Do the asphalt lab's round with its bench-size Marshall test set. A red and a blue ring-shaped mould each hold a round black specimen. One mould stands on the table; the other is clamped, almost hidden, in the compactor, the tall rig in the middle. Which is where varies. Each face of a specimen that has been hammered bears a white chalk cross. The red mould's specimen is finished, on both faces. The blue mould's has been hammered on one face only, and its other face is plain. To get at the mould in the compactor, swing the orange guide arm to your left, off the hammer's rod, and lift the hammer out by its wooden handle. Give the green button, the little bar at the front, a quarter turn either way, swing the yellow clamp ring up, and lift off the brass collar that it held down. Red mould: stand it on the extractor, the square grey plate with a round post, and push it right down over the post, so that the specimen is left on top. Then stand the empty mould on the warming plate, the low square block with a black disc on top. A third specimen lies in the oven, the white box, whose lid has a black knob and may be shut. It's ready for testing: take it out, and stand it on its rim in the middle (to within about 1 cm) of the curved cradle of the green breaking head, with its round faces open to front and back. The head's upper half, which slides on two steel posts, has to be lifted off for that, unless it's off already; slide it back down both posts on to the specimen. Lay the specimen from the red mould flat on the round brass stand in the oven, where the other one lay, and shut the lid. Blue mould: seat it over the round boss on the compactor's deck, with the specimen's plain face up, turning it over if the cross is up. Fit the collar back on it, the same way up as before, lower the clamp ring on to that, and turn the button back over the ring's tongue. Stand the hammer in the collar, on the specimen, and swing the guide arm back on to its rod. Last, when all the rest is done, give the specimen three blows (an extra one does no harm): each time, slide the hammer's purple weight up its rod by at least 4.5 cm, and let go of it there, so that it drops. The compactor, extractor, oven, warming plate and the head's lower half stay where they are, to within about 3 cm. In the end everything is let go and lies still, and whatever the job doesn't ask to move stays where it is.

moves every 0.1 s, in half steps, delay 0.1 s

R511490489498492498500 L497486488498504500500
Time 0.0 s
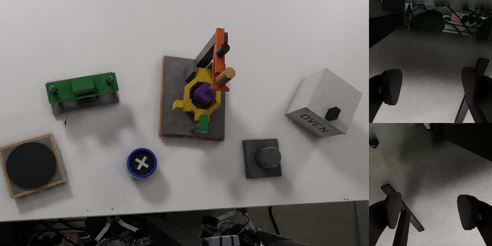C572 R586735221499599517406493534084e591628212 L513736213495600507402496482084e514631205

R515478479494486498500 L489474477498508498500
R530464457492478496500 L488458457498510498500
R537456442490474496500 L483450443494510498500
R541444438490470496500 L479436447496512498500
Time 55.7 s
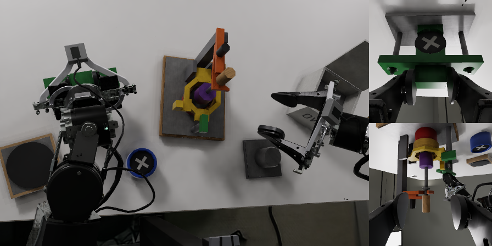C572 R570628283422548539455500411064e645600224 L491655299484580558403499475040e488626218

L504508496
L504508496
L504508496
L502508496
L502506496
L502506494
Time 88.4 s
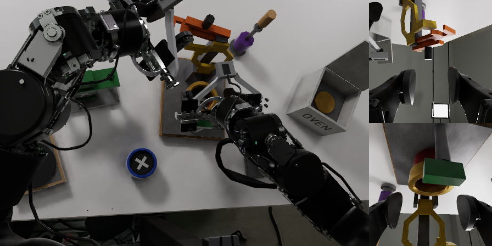C572 R550654298492579561401501485083e599625238 L528613311574547549445500584045e466602243

R498540494e477512469
R500530494496502498500e477512469
R498522496
R496520496
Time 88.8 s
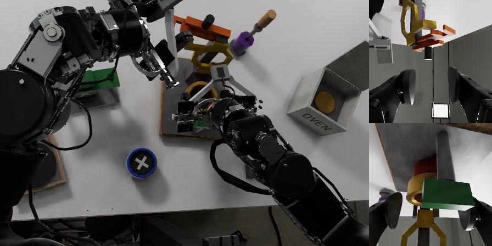C572 R549660297493580560401502486083e596626235 L528613311574547549445500584045e466602243

R500510498500500502471
R500504498500500502471
R500502498498500500482
R500502498498500500484
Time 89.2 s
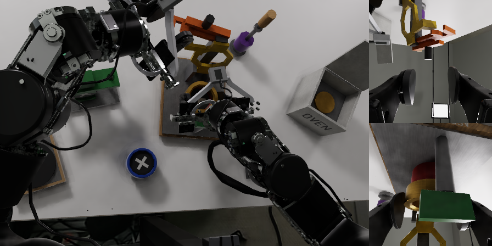C572 R549661297493579560401502486071e596627234 L528613311574547549445500584045e466602243

R500502498500500500484
R500502498498500500484
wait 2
R500484504502500500490
R498466510504500502490
R498454508e490500506
R498448510e490500506
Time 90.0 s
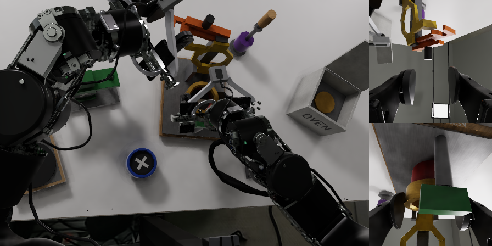C572 R550658297493581559401502485071e596626234 L528613311574547549445500584045e466602243

R496456510506500502490
R494466506
R498476510506500502490
R498482510506500502490
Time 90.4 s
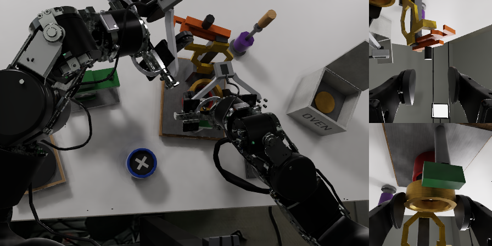C572 R549654296492580559401501485071e595626235 L528613311574547549445500584045e466602243

R498488510
R498488510
R498488510
R498488508
R498488510
R498490508
R498490508
